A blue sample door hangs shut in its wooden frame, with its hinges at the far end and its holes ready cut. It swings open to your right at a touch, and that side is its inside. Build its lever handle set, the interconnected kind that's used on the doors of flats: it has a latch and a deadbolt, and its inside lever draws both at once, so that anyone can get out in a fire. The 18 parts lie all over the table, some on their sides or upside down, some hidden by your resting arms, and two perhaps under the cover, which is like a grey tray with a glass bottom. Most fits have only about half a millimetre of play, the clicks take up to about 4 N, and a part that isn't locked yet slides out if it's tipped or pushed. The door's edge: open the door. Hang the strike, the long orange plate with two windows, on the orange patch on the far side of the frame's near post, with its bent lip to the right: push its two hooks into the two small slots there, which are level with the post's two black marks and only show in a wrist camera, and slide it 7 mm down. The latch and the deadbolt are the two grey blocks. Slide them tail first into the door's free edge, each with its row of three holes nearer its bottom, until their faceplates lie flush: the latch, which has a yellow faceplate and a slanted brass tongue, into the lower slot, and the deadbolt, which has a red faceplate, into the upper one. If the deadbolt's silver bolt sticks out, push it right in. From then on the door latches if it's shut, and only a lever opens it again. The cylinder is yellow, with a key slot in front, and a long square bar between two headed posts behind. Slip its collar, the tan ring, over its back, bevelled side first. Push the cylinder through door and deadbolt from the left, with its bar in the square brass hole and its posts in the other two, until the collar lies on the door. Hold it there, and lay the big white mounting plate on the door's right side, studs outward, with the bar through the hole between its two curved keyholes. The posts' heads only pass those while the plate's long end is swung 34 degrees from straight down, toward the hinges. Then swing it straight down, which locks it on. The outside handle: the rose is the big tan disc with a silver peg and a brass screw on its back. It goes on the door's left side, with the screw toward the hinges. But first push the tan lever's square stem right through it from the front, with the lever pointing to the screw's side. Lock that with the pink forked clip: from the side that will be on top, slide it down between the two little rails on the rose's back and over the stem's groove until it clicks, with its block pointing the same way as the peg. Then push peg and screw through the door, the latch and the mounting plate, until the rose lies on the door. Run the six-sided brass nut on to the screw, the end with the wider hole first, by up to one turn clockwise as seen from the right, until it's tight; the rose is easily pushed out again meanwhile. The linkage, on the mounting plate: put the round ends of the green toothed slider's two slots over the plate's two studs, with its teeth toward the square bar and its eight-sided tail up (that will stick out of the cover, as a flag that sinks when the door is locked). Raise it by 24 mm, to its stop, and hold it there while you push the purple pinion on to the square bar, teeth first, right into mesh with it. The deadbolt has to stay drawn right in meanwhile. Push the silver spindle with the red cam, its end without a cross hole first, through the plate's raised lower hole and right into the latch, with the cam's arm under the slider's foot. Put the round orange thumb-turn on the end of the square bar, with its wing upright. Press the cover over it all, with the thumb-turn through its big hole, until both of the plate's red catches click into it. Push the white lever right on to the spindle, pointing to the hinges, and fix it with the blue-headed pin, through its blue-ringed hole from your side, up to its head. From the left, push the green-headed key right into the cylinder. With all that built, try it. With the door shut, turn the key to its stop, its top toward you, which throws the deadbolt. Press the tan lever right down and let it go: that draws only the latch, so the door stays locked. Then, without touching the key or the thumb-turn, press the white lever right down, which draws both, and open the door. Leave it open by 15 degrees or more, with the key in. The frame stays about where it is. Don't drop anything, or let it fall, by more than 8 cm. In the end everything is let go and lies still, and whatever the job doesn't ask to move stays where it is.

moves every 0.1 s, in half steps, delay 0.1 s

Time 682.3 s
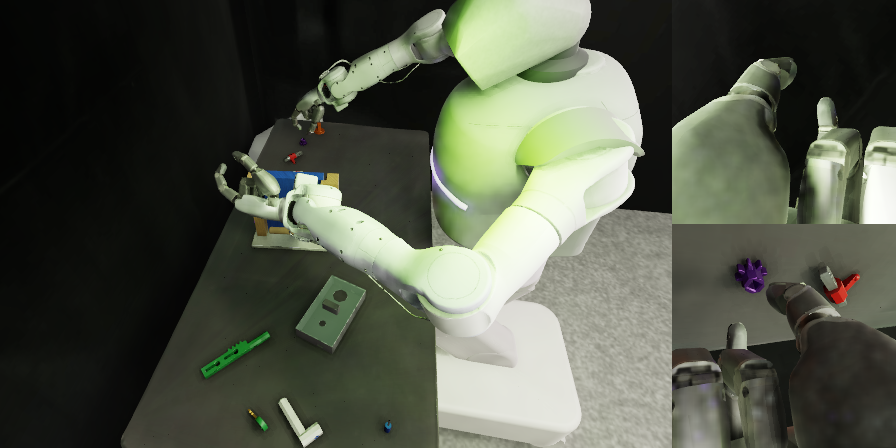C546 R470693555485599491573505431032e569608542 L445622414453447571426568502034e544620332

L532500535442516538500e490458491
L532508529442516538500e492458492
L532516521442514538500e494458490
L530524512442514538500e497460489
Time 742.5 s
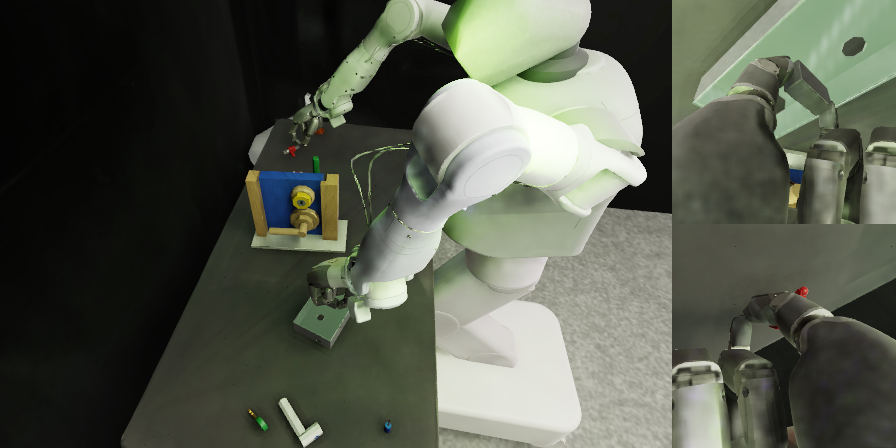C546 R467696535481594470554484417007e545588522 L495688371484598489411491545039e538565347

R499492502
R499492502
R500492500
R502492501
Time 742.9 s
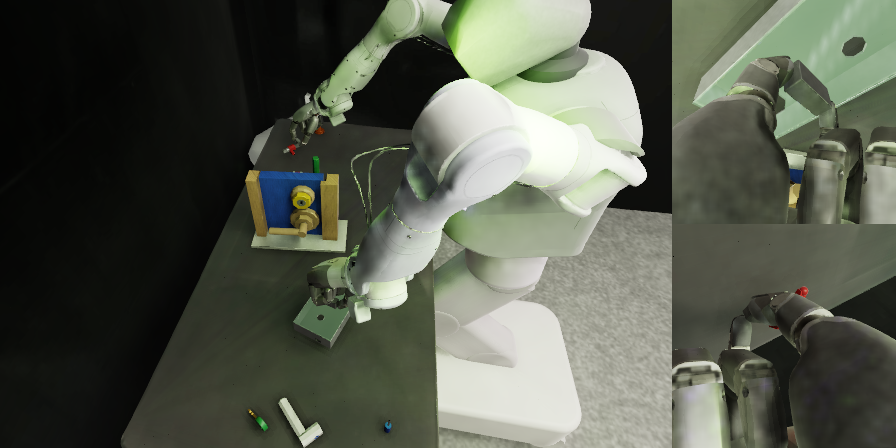C546 R467694535481594470554484417007e545587522 L495688371484598489411491545039e538565346

R501492502
R499492502
R499494502
hold
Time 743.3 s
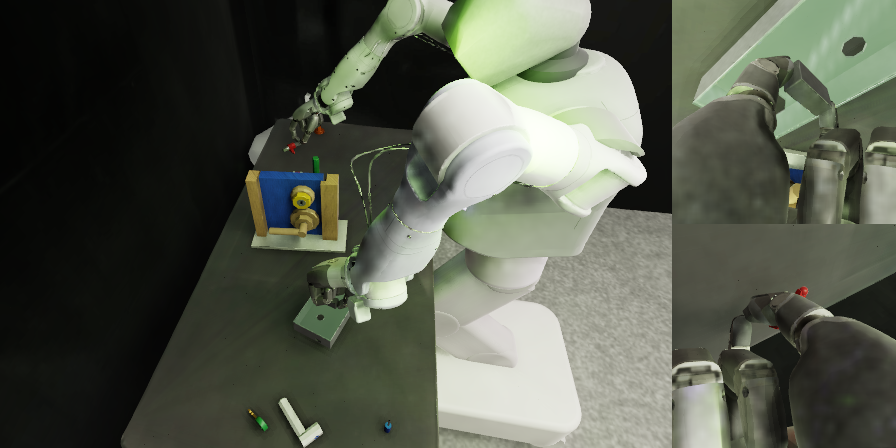C546 R467693535481594470554484417007e546586523 L495688371484598489411491545039e538565346

hold
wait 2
R502492492502496501495 L503500505500504500490
R505484483501494502495 L506500508500510500490
R502482484499494502495 L506500508500510500490
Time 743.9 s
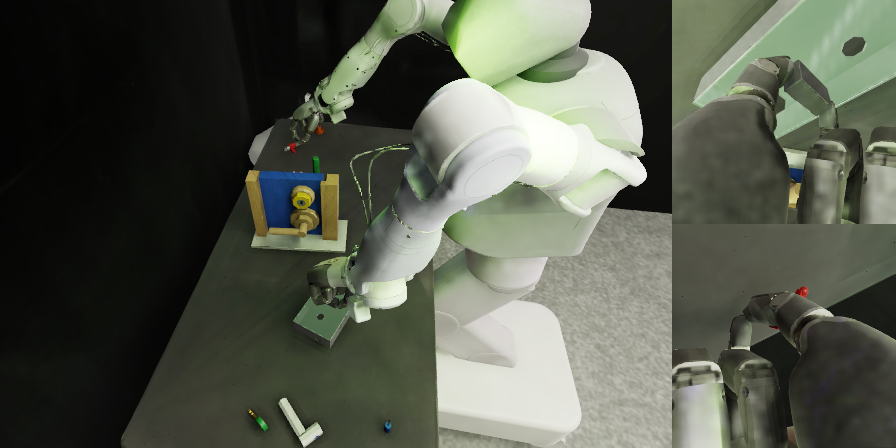C546 R468692534482594470555485418007e546584523 L495688372484598490412491547039e538565347

R503490482499492502495 L504500507500508500490
R504496476501490502495 L504500507500508500490
R505498472501490502495 L504500507500510500490
R503498472501490502495 L506500508500510500490
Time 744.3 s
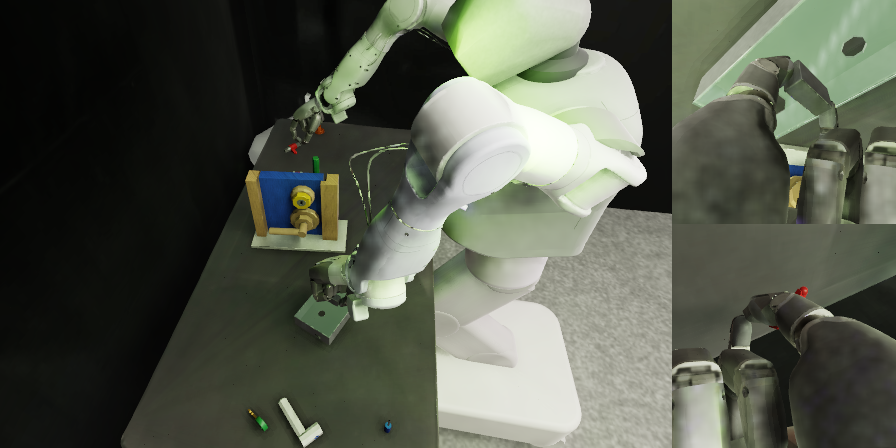C546 R469690530482594470559486421007e546582522 L496688373483598491415491552039e538565347

R503498472501490502495 L506500508500508500490
R504498476501492502495 L504500507501508498490
R504498476501492502495 L504500507501508498490e503502490
R503498474499490502495 L504500507500508500490e503502488
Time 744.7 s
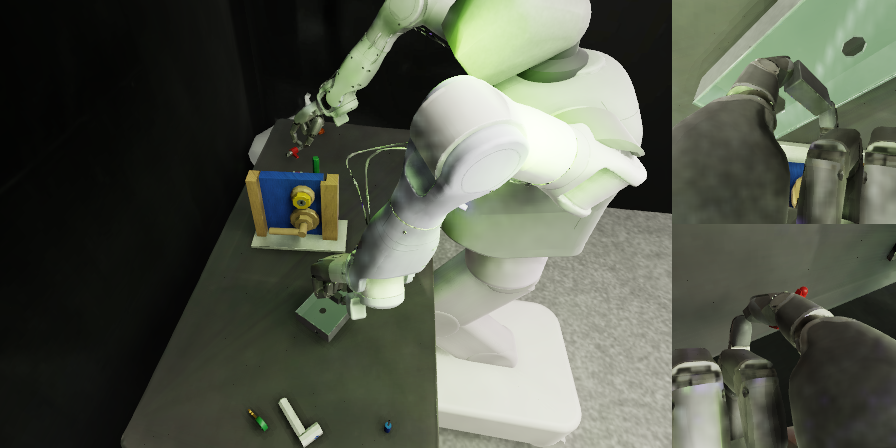C546 R470690524483594469565487425007e546580521 L497688375483598492419491558039e537565348

R503498472499490504495 L505500505500508500490
R505498472501490504495 L506500508500508500490
R505498472501490502495 L504500507500508500490
R505498472501490502495 L504500507500508500490
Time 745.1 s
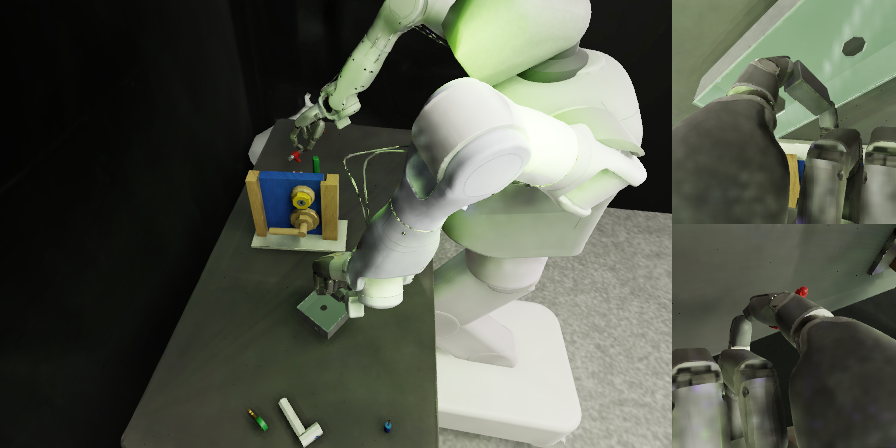C546 R471689518483593468571489430007e546579520 L498688376483598493423491563039e538565347

R505498474501490502495 L504500507500508500490
R503498474501490502495 L504500507500508500490
R503498474501490502495 L504502507500508500490e503504488
R505498472499490502495 L506502508500510500490e504504486
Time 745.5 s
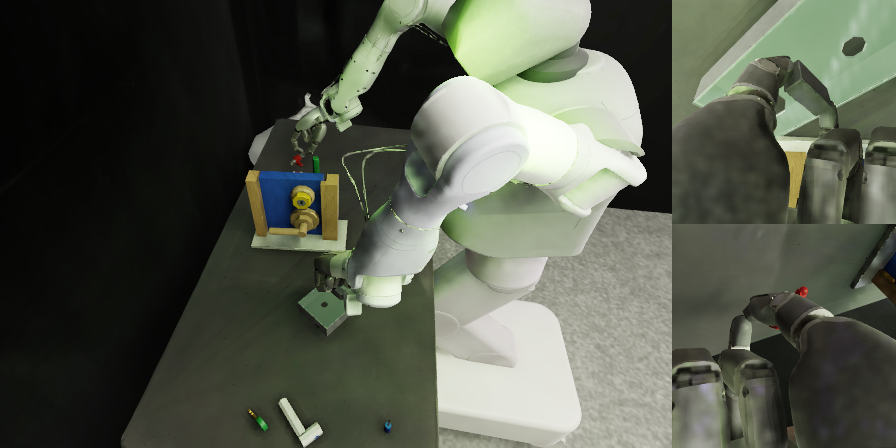C546 R472689513484593468575490435007e545578519 L499688378482598494426491567039e538565348

R505498472499490502495 L507500506500508500490
R505498472501490502495 L504500507500508500490
R504496470501488504495 L504500507500508500490
R503496474501490504495 L504500507500508500490
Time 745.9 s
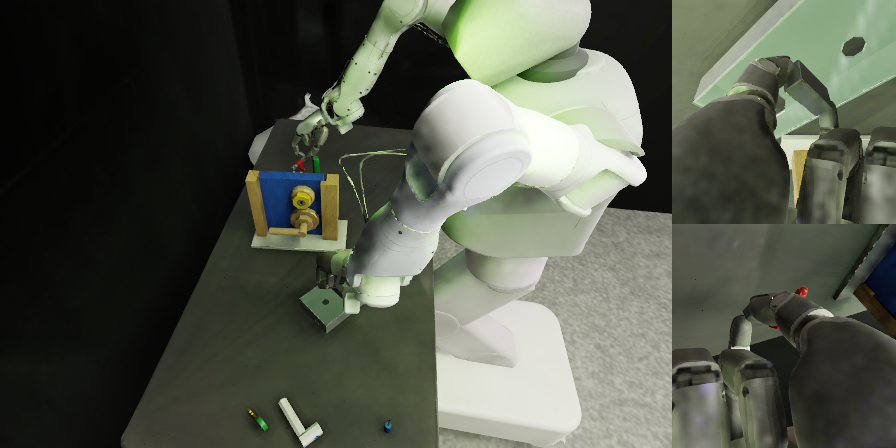C546 R473689507485593467581492441007e544577518 L500688379482598495431491572039e538566346

R505498474501492502495 L506500508500508500490
R505498472501490502495 L506500508500508500490
R505498472501488502495 L506502508500510500490e503504488
R503498472499490502495 L506502508500510500490e504504486
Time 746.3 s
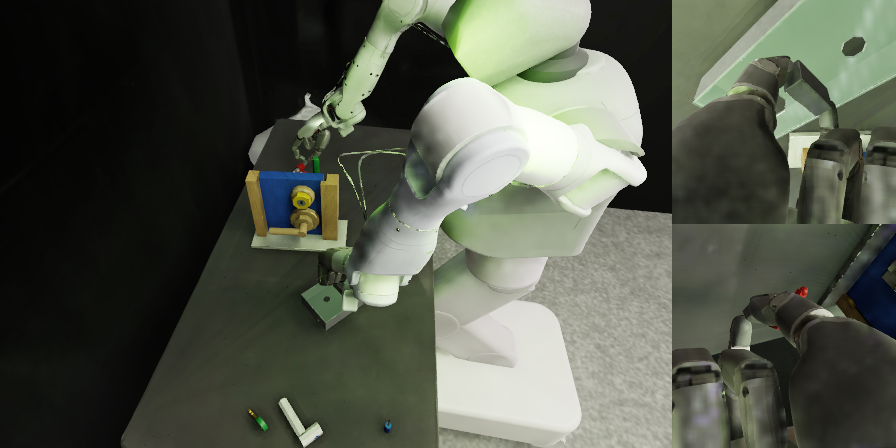C546 R475689501486593467585494447007e544576516 L501688381481598496436491577039e538565347

R503498472499490502495 L505500505500508500490
R506498470501490502495 L504500507500508500490
R505498474501490502495 L504500507500508500490
R505498474501490502495 L504500507500508500490
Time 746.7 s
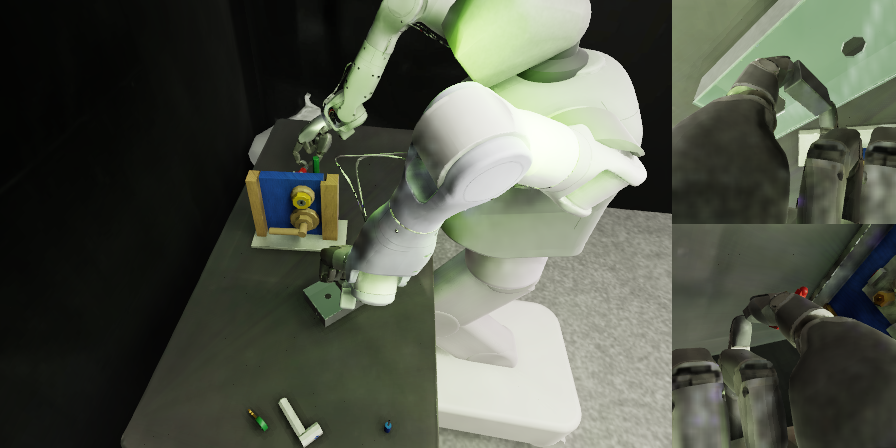C546 R476688496487593466588495454007e543576514 L502688382481598497441491580039e538566346

R505498472501490502495 L504500507500508500490
R504498470499490504495 L506500508500508500490
R504498470499490504495 L506502508500508500490e503504488
R505498472501490502495 L506502508501510498490e504506486
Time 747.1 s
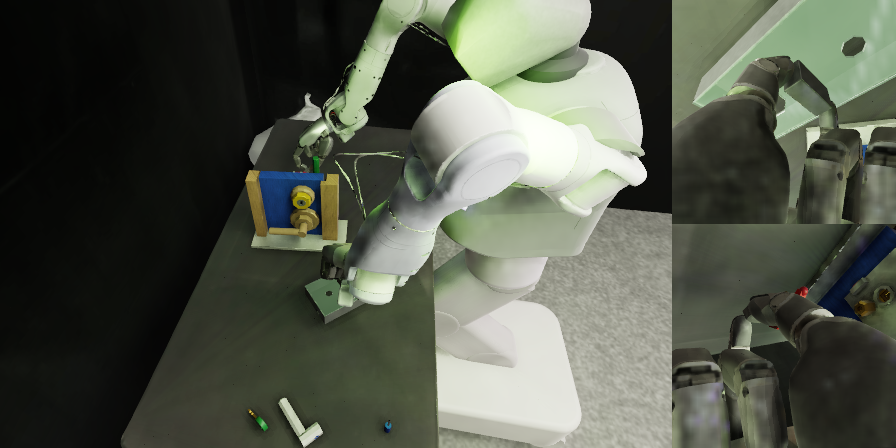C546 R477688490488593466592497460007e542575512 L503688384481598498446491584039e538566346

R506498470501490502495 L504500507501508498490
R505498474501490502495 L504500507500508500490
R505498474501490502495 L504500507500508500490
R505498472499490502495 L506500510500510500490
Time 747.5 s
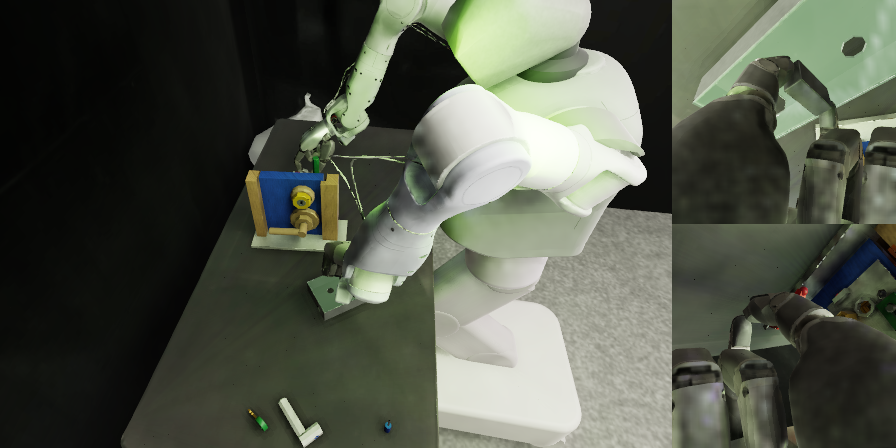C546 R478688485489593466594499467007e541575510 L504688385481598500452491587039e538567345

R506498470499490502495 L506500510500510500490
R506498470501490502495 L506500508500510500490e503504490
R504498470501488502495 L506500508500510500490e503506488
R503498472501488502495 L504502507500508500490
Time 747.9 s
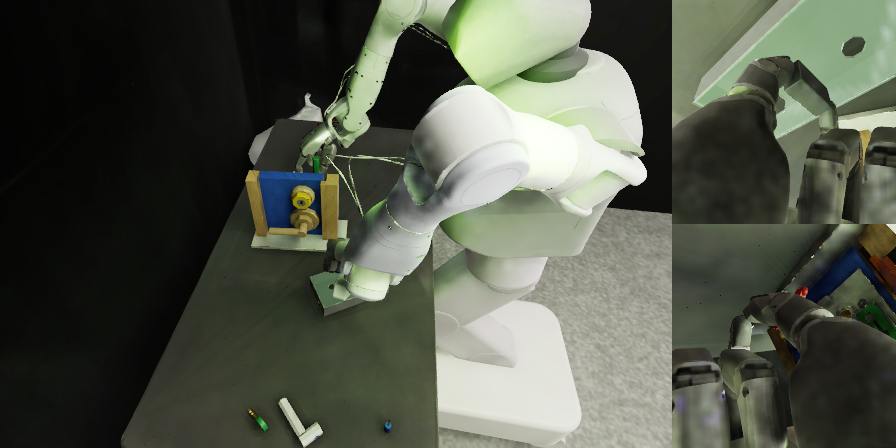C546 R480687479490593465597500474007e540574508 L505688387481598501459491591039e538567345

R505498472501490502495 L508502510500512500490
R506498470499492502495 L510500515500516500490
R503498472499492504495 L509500515500516500490
R502500478501492502495 L507500512500514500490
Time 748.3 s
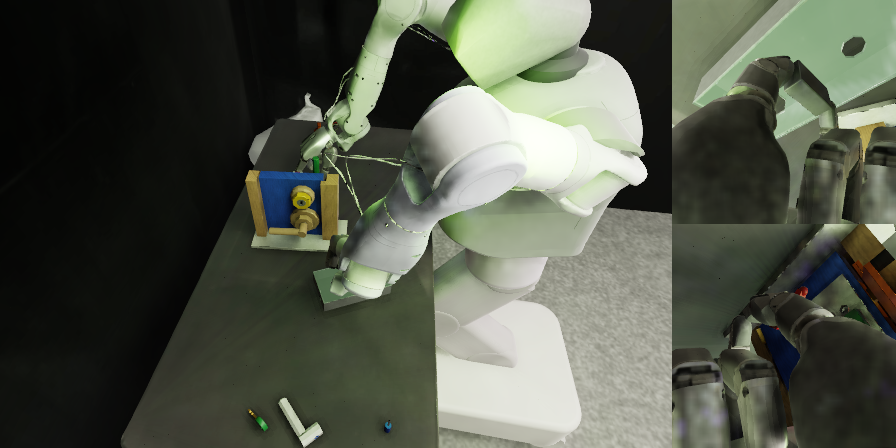C546 R480687474491593465598502480007e539574505 L507688389481598502466491594039e537567345

R502500476 L510500515500518500490e500508492
R499500471 L515500521500526500490e498510493
R499500481 L509502513500516500490
R500500494 L510502517501516498490
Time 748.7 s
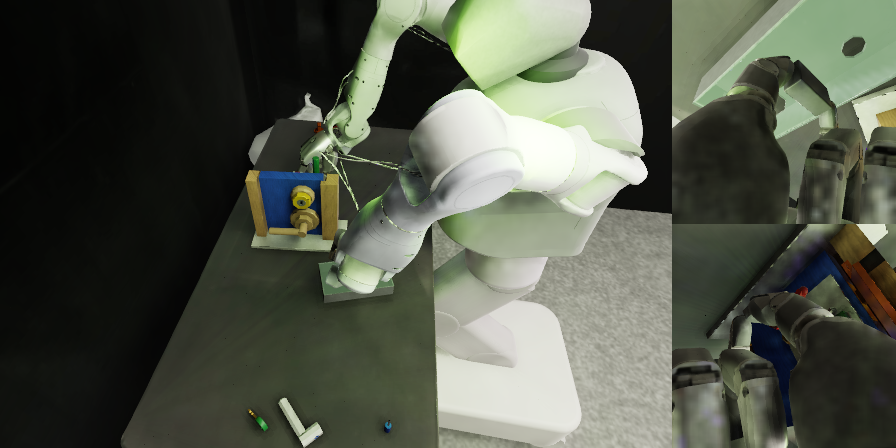C546 R481687468491593465599503484007e538574502 L509688392482598505481491598039e537569345

L515500523500526500490
L510500515500518500490e500508494
L509500515500516500490e501510490
L513500520500524500490
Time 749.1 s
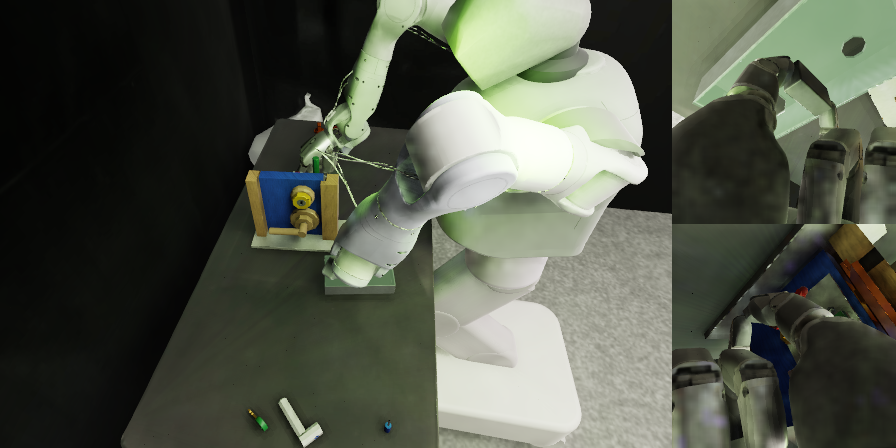C546 R481687467491593465599503483007e538574502 L511688396483598508495491600039e536569346

L509500515500516500490
L508506510500512500490
Re503504511 L511510513500516500490e494518498
Re503504511 L508518510501512498490e494526492
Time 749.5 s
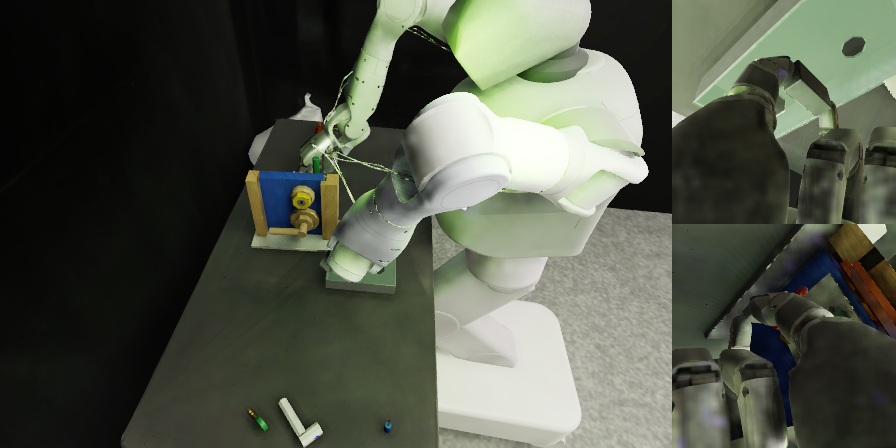C546 R481687467491593465599503483007e538574502 L513688399484598510508491599039e535571347

L501526502
L502522501
L501516502
L499514502
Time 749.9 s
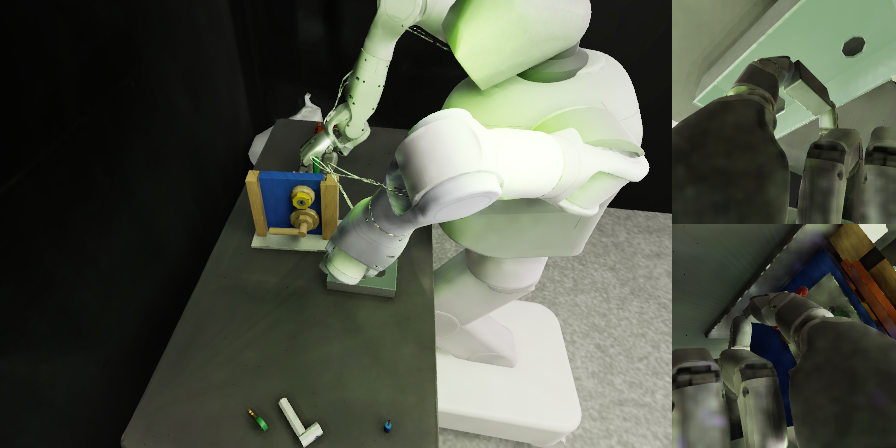C546 R481687467491593465599503483007e538574503 L514693399485598511512491599039e534575347

L500508500
hold
L501500502500500500514
L501500502500500500511
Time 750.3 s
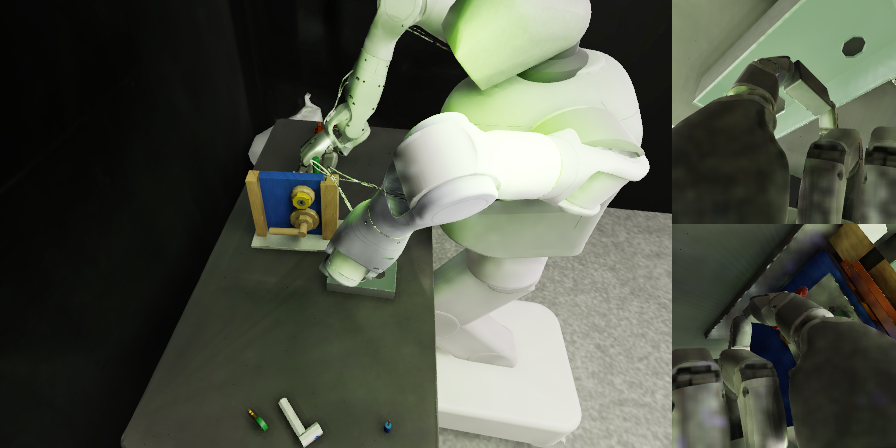C546 R481687467491593465599503483007e538574503 L514694399485598510512491599039e533577347

L500500500500500500511
hold
hold
hold
